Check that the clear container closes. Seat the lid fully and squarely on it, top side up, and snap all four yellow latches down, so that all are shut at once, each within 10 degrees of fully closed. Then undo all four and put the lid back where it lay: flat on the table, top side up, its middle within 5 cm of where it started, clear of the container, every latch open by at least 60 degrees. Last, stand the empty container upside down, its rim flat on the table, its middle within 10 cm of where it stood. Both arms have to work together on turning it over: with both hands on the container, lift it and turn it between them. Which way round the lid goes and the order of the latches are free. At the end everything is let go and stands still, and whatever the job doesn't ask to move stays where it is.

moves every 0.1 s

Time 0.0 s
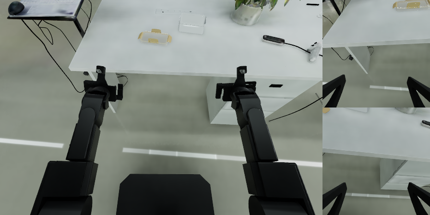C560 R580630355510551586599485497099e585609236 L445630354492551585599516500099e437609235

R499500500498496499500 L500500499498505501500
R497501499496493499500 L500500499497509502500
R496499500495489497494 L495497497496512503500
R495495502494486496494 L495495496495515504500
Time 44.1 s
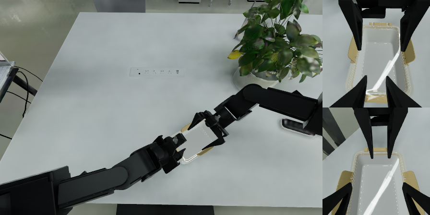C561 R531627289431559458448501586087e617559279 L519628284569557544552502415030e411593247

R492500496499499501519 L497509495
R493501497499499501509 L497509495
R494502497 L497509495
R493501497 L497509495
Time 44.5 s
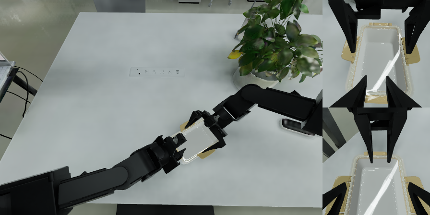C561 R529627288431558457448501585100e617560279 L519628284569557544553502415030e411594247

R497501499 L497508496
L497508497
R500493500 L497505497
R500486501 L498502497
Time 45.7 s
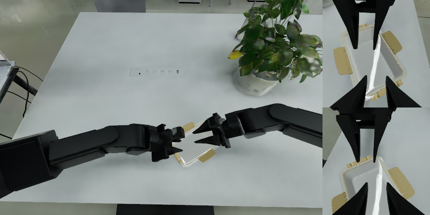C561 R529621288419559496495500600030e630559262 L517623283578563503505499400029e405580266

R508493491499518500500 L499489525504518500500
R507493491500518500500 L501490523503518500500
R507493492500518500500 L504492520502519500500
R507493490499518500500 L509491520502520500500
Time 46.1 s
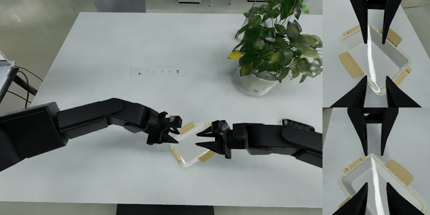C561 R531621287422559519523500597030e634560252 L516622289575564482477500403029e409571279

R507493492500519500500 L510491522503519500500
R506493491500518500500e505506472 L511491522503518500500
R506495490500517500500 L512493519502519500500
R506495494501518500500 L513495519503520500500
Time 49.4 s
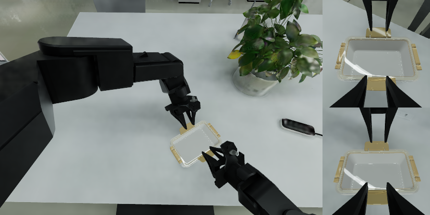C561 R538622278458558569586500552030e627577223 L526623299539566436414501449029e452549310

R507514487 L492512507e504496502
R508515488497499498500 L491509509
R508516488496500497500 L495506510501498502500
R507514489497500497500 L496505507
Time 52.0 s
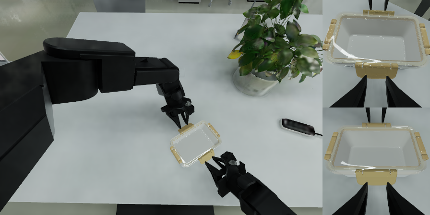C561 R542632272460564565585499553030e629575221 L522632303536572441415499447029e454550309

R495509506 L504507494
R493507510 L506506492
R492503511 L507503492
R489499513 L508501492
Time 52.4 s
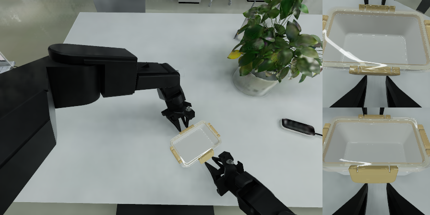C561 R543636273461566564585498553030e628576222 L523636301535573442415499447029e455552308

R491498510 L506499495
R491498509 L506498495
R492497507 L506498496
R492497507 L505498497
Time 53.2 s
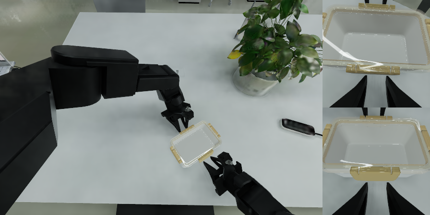C561 R542636273460564566585499553030e627577221 L522637301536572440415498447029e456553308

R500496494503500503500 L498494512500500499500
R503498493503500502500 L497494513
R502498495504500503506 L498495512500500499505
R503499497506500504506 L499495510498500498505
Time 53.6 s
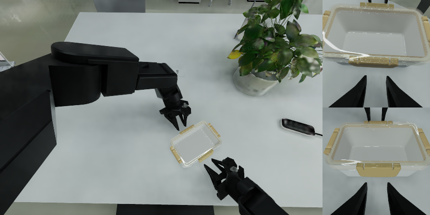C561 R542635270456557569585500553033e628576219 L521636303538569438415499447032e456552309

R503501499507501504531 L500495507498500498530
R503502500506501503528 L501495506498500498528
R501502504506501503540 L503495504498500498540
R499500507506501503528 L503497503499500499528
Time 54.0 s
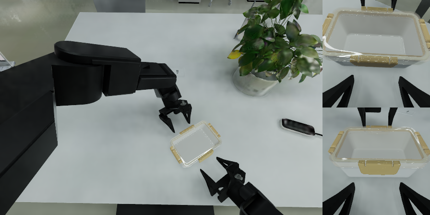C561 R543635270453549574584499554079e628575218 L521636303540565435415498447078e458552309

R499501506503501502516 L504496502500500499516
R499500504 L502497503
R499498504 L502496503
R499498504 L502496503
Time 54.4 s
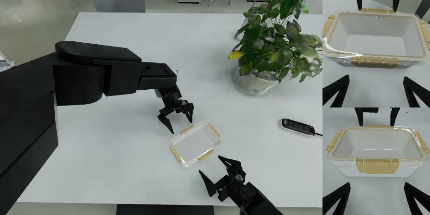C561 R543636270453548574584499554087e629575217 L522636303540564435415498447087e458552309

R499498504 L502497503
R499499503 L502496502
R498499501 L502497502
R498499501 L501496502
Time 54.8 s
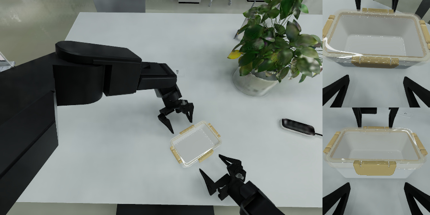C561 R543635271453547575585499553087e628575217 L522636304540565435415499447087e458551309

R498499500 L501497502
L501498501
hold
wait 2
R500497496500501500500 L498496505
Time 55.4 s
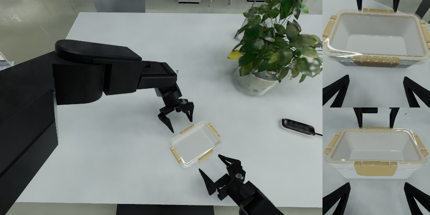C561 R543635271453547575585499553087e628576217 L522635304540565435415499447087e458551309

R502494491500502500500 L497493510500501500500
R500494492500501501460 L496496510502501500460
R498493497500499501460 L497500507502500501460
R499494502501499500460 L497502501500500501460
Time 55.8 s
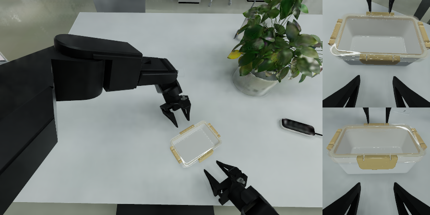C561 R544636268455549575586500551045e628575215 L522633306540564435415500448044e459549310

R499494503501500500478 L497503501500500501478
R499495503501499500494 L497503501500500501493
R499494502 L497503501
R500496502 L498502500
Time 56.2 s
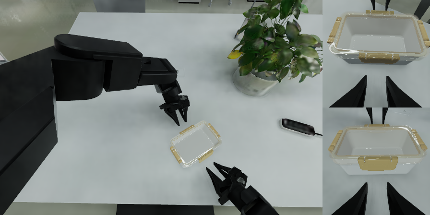C561 R543635268455548575586500551031e628575215 L521633307540565435415500448030e459549310

R500497501 L498502500
R497499506 L502501494
R493499512 L506501489
R492499517 L510500483
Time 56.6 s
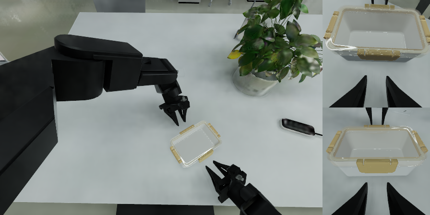C561 R543635270455549575586500552031e628576216 L521635307538568437415499448030e459549310

R490500516 L512499479497500498500
R491503513 L510500480497500498500
R493504512 L509500484498501498500
R497507509 L507500487498500498500
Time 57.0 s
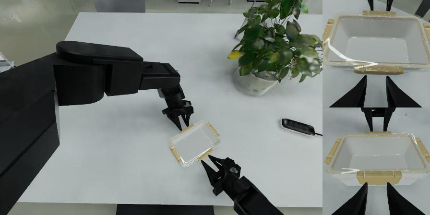C561 R540634274454548575585501552031e626578218 L524636302538568437415499448030e459551309

R498507507 L506500489497500498500
R499506504 L506499490497500497500
R500506504 L504500491497500498500
R503506498 L500500496497501498500
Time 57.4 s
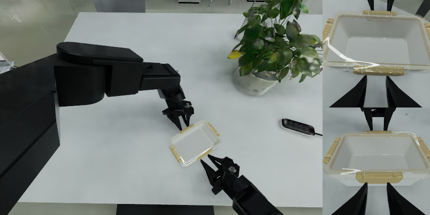C561 R539635275454548575585500552031e626579219 L524636302538568437415499448030e459552309

R506505494 L497500501497501498500
R507505491 L497500503
R507505489 L498499505
R506504488 L497498508
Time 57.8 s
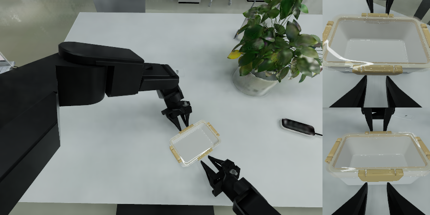C561 R539635273454546576586501552031e626579218 L523636302539564434414499448030e460552309

R508504489 L496498510
R509504491499500499505 L497497509501499501504
R508503493499500499505 L498498507
R506503495499500499531 L500497503501500500530
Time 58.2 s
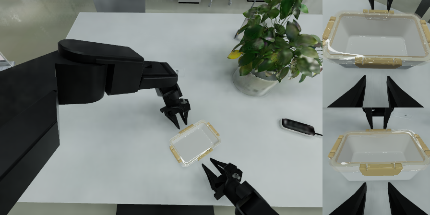C561 R541635271454546576585501552040e626578217 L522636305539565435415499448039e460551309

R505502497499500499528 L501497502501500499529
R503502499499500498540 L502496499500500499540
R502502500499500498528 L502496497500500499528
R501501500499500500517 L503496497500500499515
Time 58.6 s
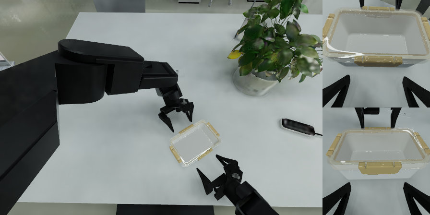C561 R541635271454547576586500552086e626578216 L522636305538566436415499448085e460551309

L503495497
L503495497
L502496498
L503496497
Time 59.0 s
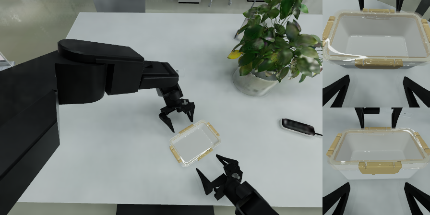C561 R541636271454547576586500552088e626578216 L522636304538566435414499448086e460551309

L502497499
L501497499
hold
hold
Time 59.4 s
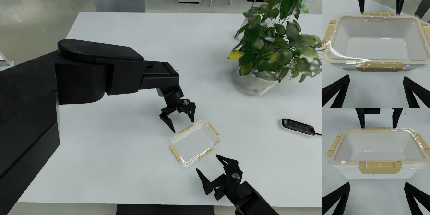C561 R541636271454547575586500552088e626578217 L523635304539565435414500448086e459551309

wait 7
R499500504 L501500498
R498500508500499500500 L501500496
R497499512 L501500494500499500500
R498499516501499499500 L501501493
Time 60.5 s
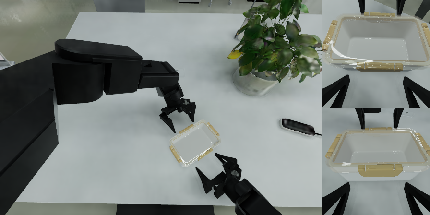C561 R540636273453548574585501553088e627578218 L523634304540566436415500447086e458551309

R497500514 L503502490
R495501513 L505503487
R495501510501501500495 L505504486498500500495
R496501508501501500495 L503504489498500500495
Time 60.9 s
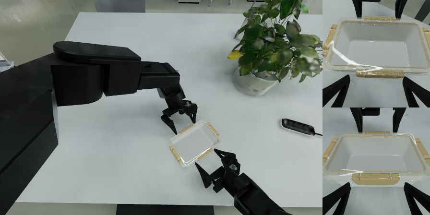C561 R540635276453548574584500554087e627578220 L525634302540566436415500447085e457551309

R496502505501500500494 L501504492498500500495
R496501505 L501503494
R497502504 L501504494
R497502504 L501504494
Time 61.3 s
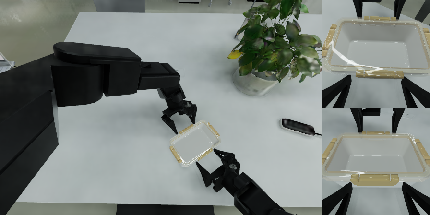C561 R540635276453548574584500554081e627578220 L525634301540566436415500447080e457552309

R497502504 L501504494
R497502504 L501504494
R497501504500501500472 L500503495499500500471
R497501503500501500472 L500503496499500500471
R496499503501500501485 L500502496499500500485
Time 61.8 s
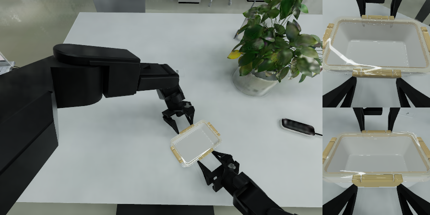C561 R540636276453549574584500554064e626578220 L524635301540566436416499446063e457552308

R497499502501500501490 L500501498500500500489
R498499503501500501490 L500501498500500500489
R498499502500501501490 L501500497499500500489
R499498500496500498490 L500500499504500502490
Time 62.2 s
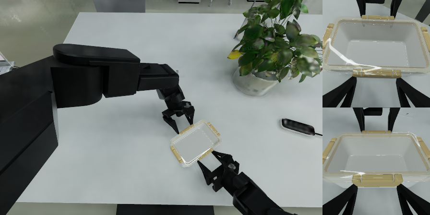C561 R540636276454549574585500553064e626578221 L524635301540567437416499446063e456552308

R500498498492500495490 L498500502508500505490
R501496497488500493490 L498498502512501507490
R502496497486500491490 L498498503515501509490
R502495497486499491490 L498498502515501509490
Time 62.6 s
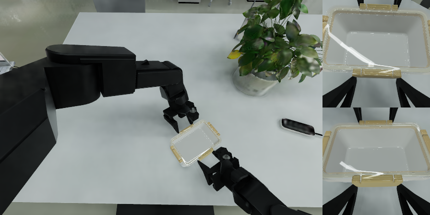C561 R541636276460565565585500552064e626578223 L524634302532579448416499446063e454552308

R502496496485499491490 L499498501515501508490
R502496495485499491490 L498498501515501509490
R501495496486499491490 L498498501516501509490
R500496495485500491490 L497498502516501509490
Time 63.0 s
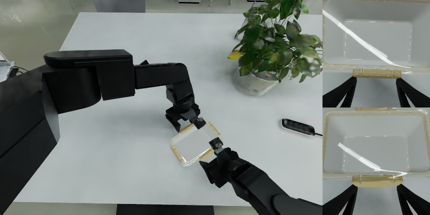C561 R542635275472585546585499553064e625579230 L524633303519594470416500445063e452555307

R500496495485500492490 L497498501515501509490
R499497497492500496490 L497499501509501506490e503493503
R499497498 L498500501503502502490e503492504
R499499497 L496501502
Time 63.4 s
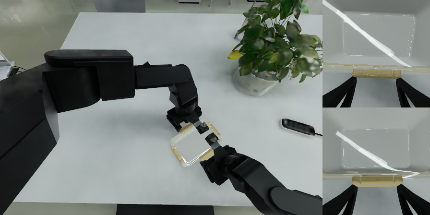C561 R542634274478590537585499553064e624580234 L523633303514597479416500445063e452554307

R499500497 L496501503
R499500497499500500523 L496501502502501501522
R499499497499500500523 L497501502502501501522
R499499498500499500517e500501495 L497500503502501501516
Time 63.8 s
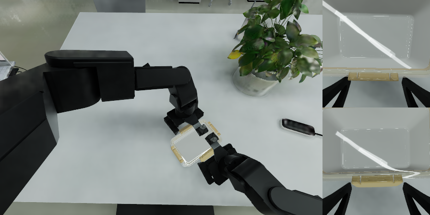C561 R542634274478590537585499553084e624580234 L523634302513597479416499446083e452554307

Re500501495 L499498506
L500498507
R500501496 L500498504
R500501497 L500498504
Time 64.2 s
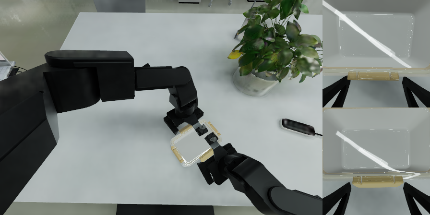C561 R542634274478590537585499553085e624580233 L523634302512597479416499446084e452554307

R500500499505500503500 L501498503496500497500
R500500501510500506500 L501498502491500494500
R503503497511500507500 L499500503488498493500
R505504500513500507500 L499501504486497492500
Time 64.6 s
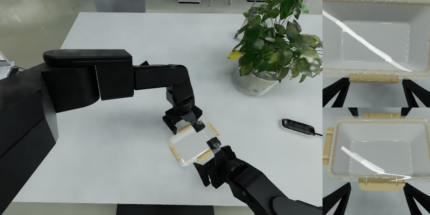C561 R538632275468581549585502553085e624581229 L523634302518593468414499448084e452554308

R508506501514500507500 L501501503485498491500e502492503
R509507501514500507500 L500501503485498491500e505490504
R508508499513500506500 L499502503486499492500
R509508500513501506500 L500503501486499492500
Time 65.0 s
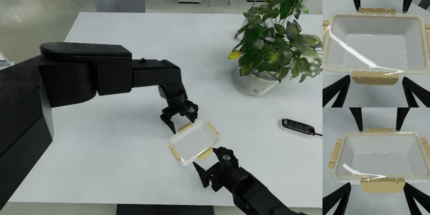C561 R537631276456559567584502554086e626579222 L523633302534577447416500446084e452551309

R509509500513501506500 L501504500486499493500
R510510501513501506500 L502503500486500492500
R509511502513501506500 L502504501486500492500
R509511502512501506500 L501505501487499493500
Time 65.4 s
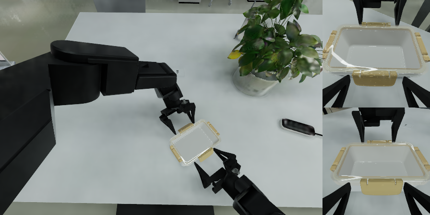C561 R538631276450540577584500554086e626578218 L523632301543560433415501447084e456551309

R508511501506501502500 L500506502493499497500
R506512499 L499508501
R504506499 L499506499
R503505499 L501505498
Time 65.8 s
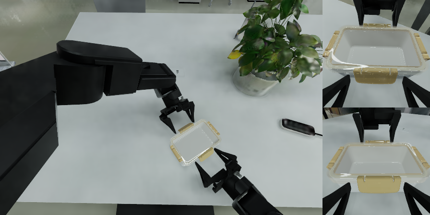C561 R540633276450533580584500554086e626579217 L523633302545555430416500446084e459551309

R503505499 L501504498
R503505499 L500504498
R503504500 L500504498
R501502500 L500502499
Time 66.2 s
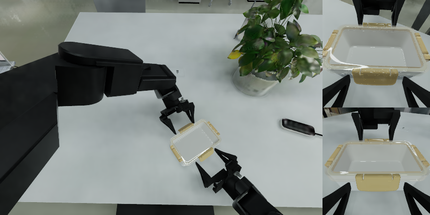C561 R540634276450534580585499553086e626579217 L524634302545555430416500446084e459552308

hold
hold
hold
R500501500500500500467 L500500500500500500467
R500501500500500500467 L500500500500500500467
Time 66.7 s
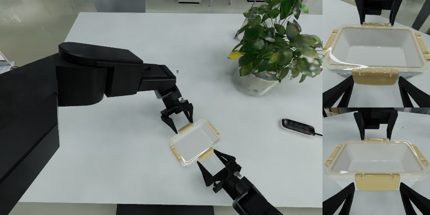C561 R540634276450534580585499553073e626579217 L524634302545555430416500446071e459552308

R500500500500500500480 L500500500500500500481
R500500500500500500490 L500500500500500500489
R500500500500500500490 L500500500500500500489
R500500500500500500490 L500500500500500500489
R500499499494500497490 L499499501506500504490
R501499498488500493490 L499499502512500508490
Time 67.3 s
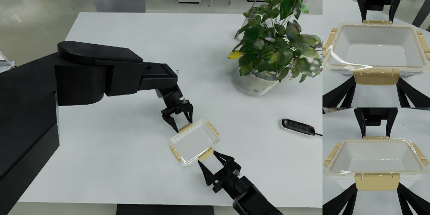C561 R540634276451538579585499553064e626579217 L524634302543559432415499447063e459552309

R502497497485499491490 L499496501514500508490
R501497496483499490490 L498497499514499508490
R500496496483499490490 L498496499515499509490
R500496495483498490490 L498496499515500509490
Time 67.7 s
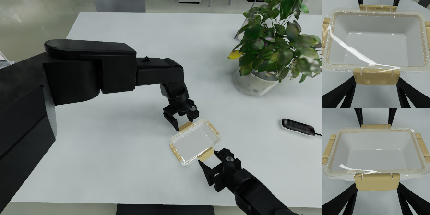C561 R541633275461565565586500552064e627578221 L523633303529582451415499447063e454550309

R500496495483498490490 L498497498515499508490
R500496495483498490490 L498497499515499508490
R500496496484498490490 L497497499515500508490
R500496497485499490490 L496496500515500509490
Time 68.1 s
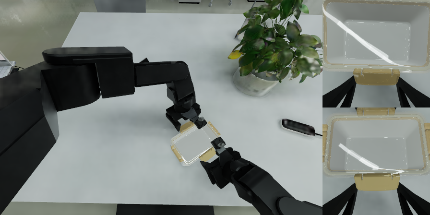C561 R542632274472584546585499553064e626579228 L524632303517594472416499446063e452553308

R500496498487499492490 L496496501513500508490e502491504
R500497499489499493490 L496496502512501507490e504489505
R500498500494500496490e495504507 L496497503508501505490
Re498502500 L496498503503501502490
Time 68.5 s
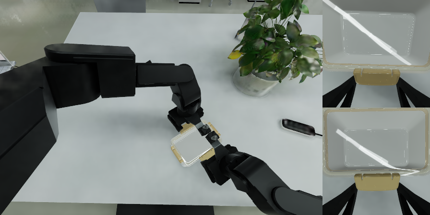C561 R542631274479591535585500553064e623581233 L523631303510598483416499446063e454552309

R500500500500500500526 L496498503501500500525
R500500499500500500526 L496498502501500500525
R500500500500500500519 L496498502501500500518
L496498503
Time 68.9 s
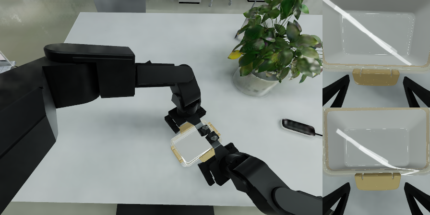C561 R542631273479591534585500553088e623581232 L523631303510598484416500446086e453552309

L497498503
L499498502
hold
R507498493502497501500 L493499507497497498500
